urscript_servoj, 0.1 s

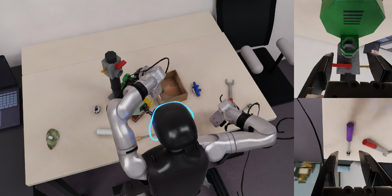R joints 37 -91 -20 -32 -37 22 72, 166 -369 65, 13 -50 -86, 97 24 0, 32. L joints -142 29 -111 15 -7 6 -85, 352 42 252, 58 39 -71, -56 83 0, 57. Camera -237 159 1067, 50 -15 -85, -29 -96 0
servoj([0.6374, -1.5884, -0.3454, -0.5606, -0.6390, 0.3819, 1.2488]) # right
rq_move(160) # right
servoj([-2.4838, 0.5086, -1.9458, 0.2609, -0.1300, 0.1133, -1.4811]) # left
rq_move(87) # left

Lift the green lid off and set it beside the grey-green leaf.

rq_move(156) # right
servoj([-2.4593, 0.5050, -2.0458, 0.2528, -0.1392, 0.1167, -1.3659]) # left
rq_move(85) # left
